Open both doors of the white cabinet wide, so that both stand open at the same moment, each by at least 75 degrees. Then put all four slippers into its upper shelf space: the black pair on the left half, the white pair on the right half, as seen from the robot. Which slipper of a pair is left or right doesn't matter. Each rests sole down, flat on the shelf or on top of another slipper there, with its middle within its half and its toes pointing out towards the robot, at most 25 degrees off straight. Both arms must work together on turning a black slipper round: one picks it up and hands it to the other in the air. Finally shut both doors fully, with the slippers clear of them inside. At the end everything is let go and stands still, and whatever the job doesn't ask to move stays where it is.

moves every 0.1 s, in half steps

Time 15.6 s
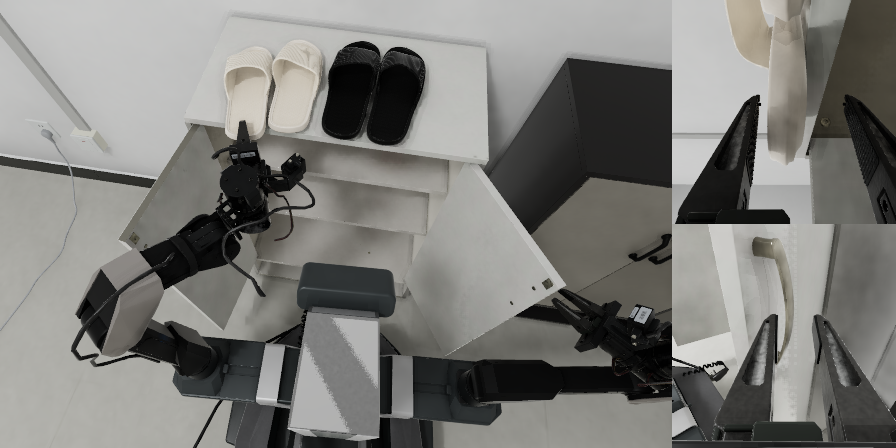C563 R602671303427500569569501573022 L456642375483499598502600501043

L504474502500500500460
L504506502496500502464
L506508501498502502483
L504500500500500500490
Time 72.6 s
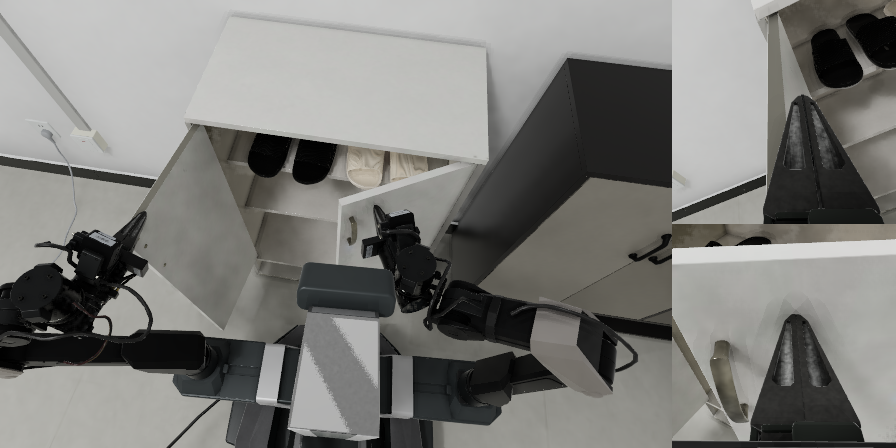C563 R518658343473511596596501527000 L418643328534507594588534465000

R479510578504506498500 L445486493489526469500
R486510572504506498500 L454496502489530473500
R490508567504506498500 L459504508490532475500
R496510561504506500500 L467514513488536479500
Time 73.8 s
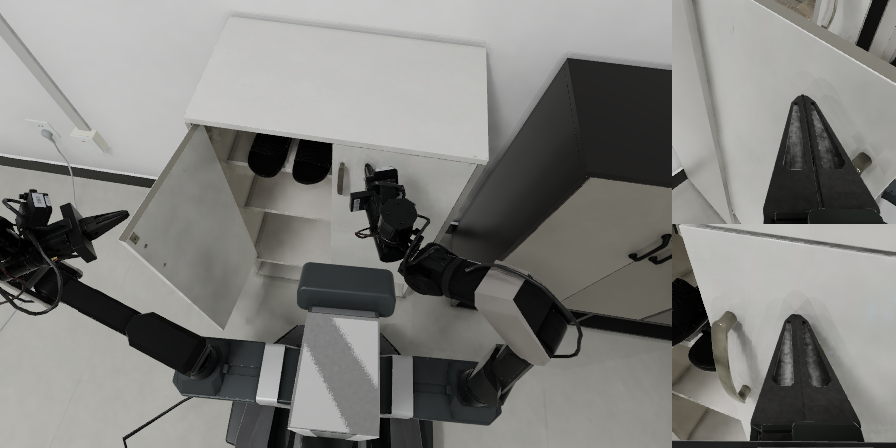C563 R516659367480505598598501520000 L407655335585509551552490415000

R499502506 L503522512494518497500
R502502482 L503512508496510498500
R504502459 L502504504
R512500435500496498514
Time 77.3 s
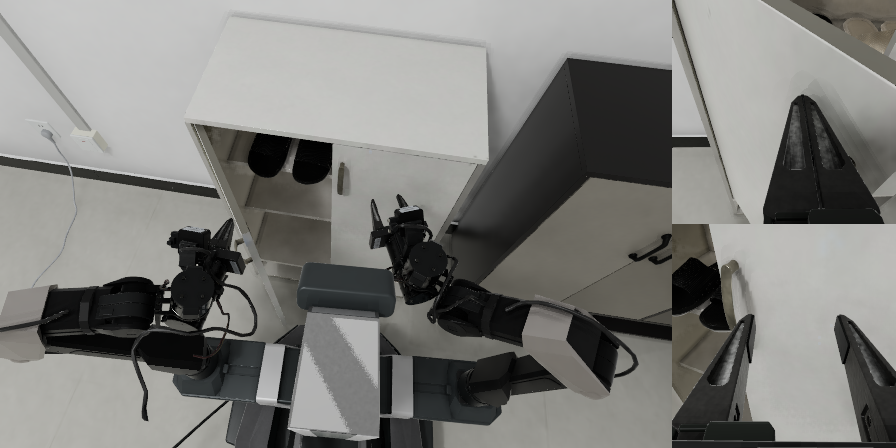C563 R524658346477505597597501523049 L454658335519516597598494481000

L578506565491480511500
L571504570493490509500
L565504572495494507500
L553502571498496504500
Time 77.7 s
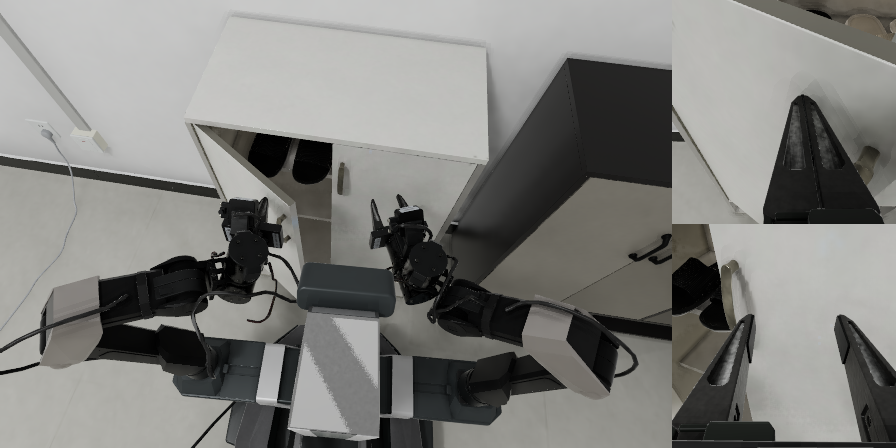C563 R524658346477505597597501523049 L468659347514521597599498486000

L544502568500498504500
L536502565500500502500
L532502563500502500500
L526502560
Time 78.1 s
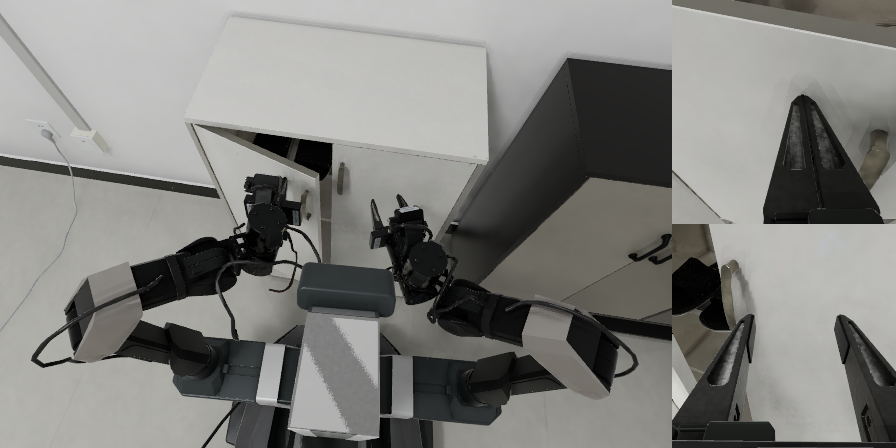C563 R524658346477505597597501523049 L476659358516521596599499484000

L519502556502502500500
L515500551
L510500547504500500500
L508500543
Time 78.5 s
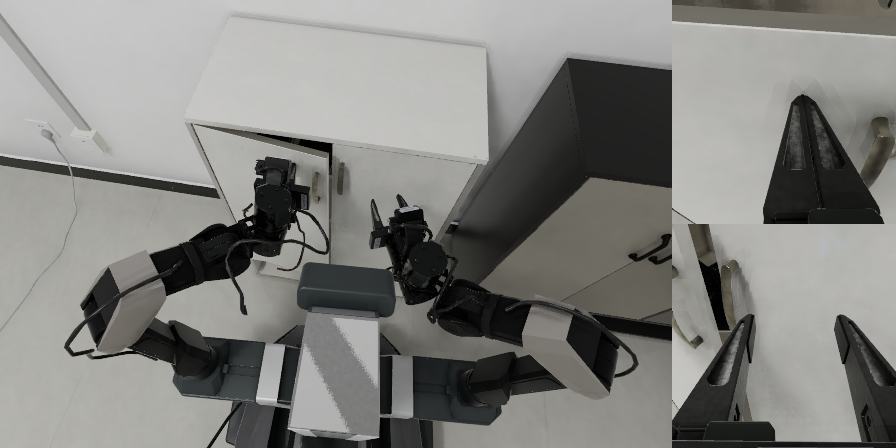C563 R524658346477505597597501523049 L480659367518520596598499482000

L506500540502500500500
L503500532
L503500528
L500498520502500500500
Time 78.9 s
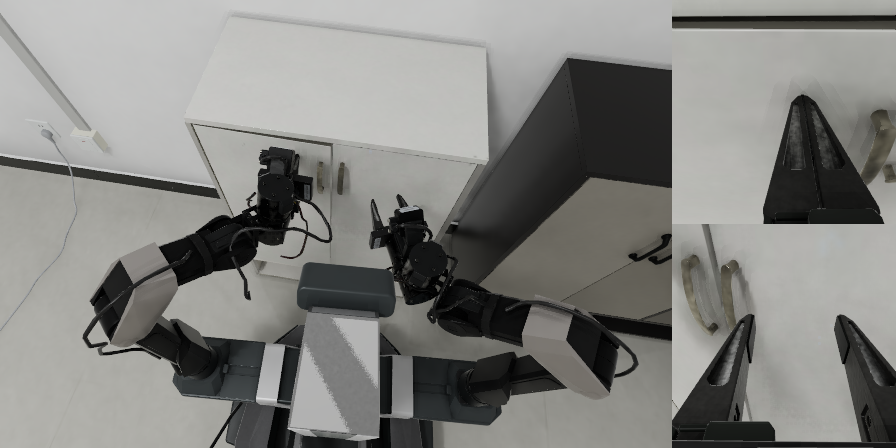C563 R524658346477505597597501523049 L481660372519520596598499481000

L499498516
L497498510
L497500506
L495496486
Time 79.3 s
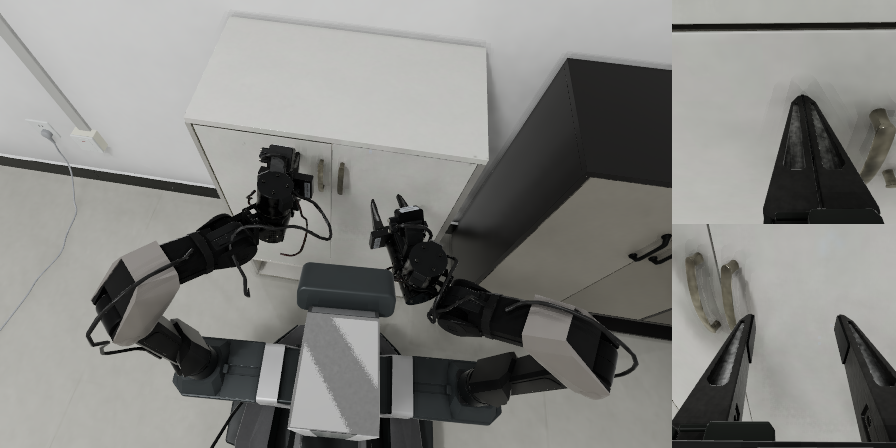C563 R524658346477505597597501523049 L481659373519519596598499480000

L493492465500500500500
L487486441500504500514
L477482428502506498511
L470482434502504498533
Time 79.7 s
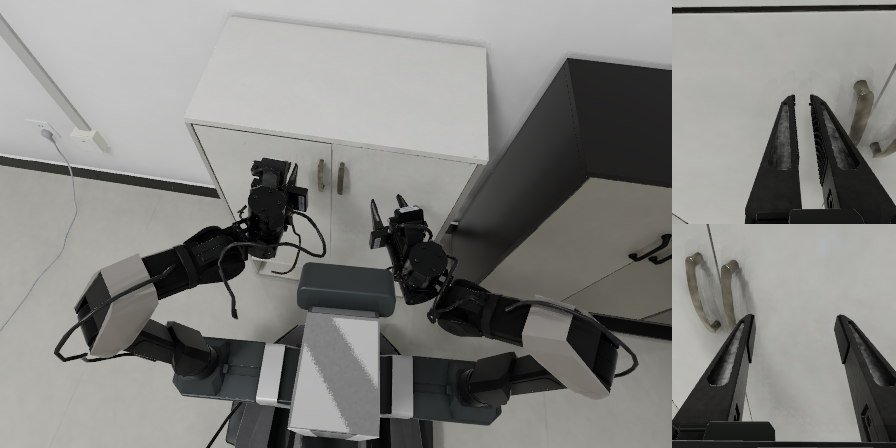C563 R524658346477505597597501523049 L478657363521518596598499478015

L469486443500504498525
L472492458498504500529
L475494468500502500517
L486496483500500500509
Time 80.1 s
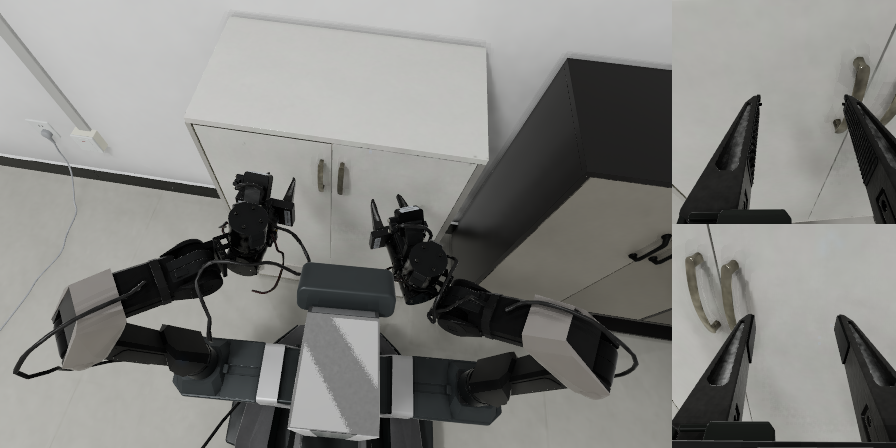C563 R524658346477505597597501523049 L474655355524519595597498476049

L495500492
hold
hold
hold
hold
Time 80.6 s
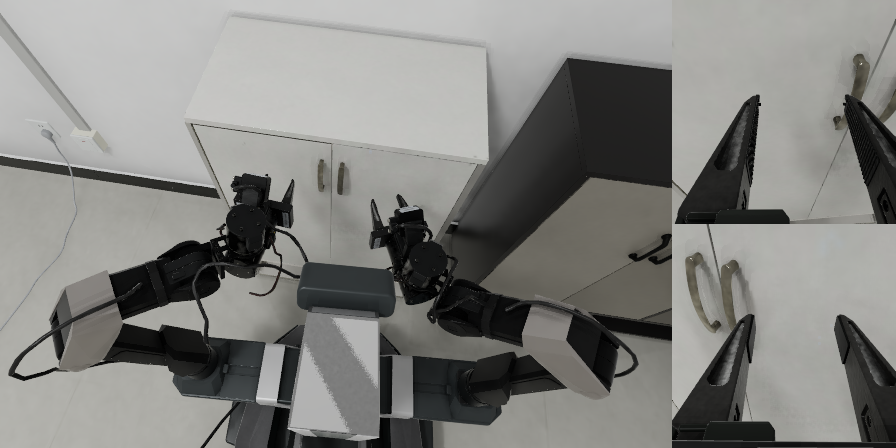C563 R524658346477505597597501523049 L473655354524519595597498476049

hold
hold
hold
hold
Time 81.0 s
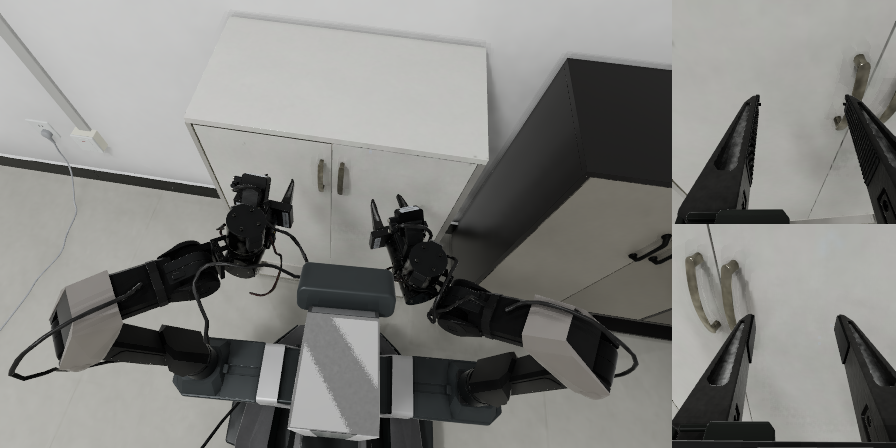C563 R524658346477505597597501523049 L473655355524519595597498476049

hold
hold
hold
hold
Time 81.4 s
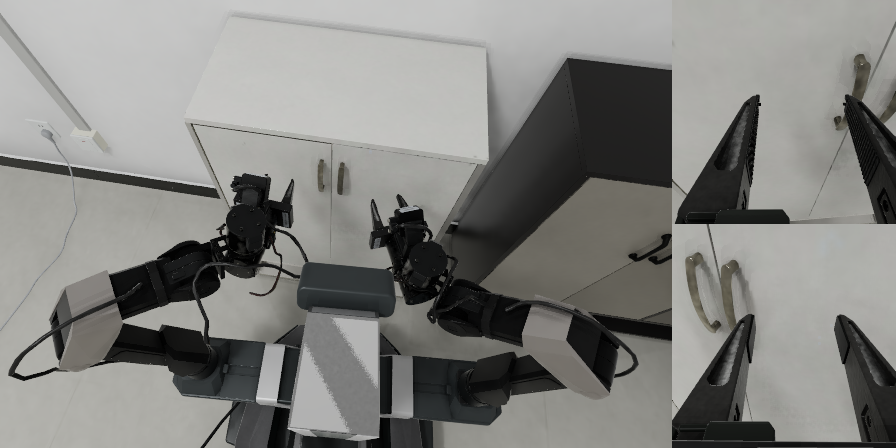C563 R524658346477505597597501523049 L473655355523519595597498476049

hold
hold
hold
hold
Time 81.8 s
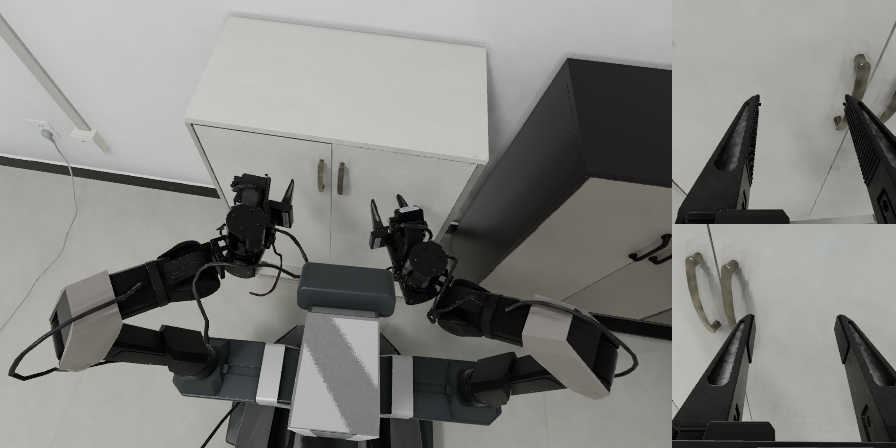C563 R524658346477505597597501523049 L473655355523519595597498476049

done
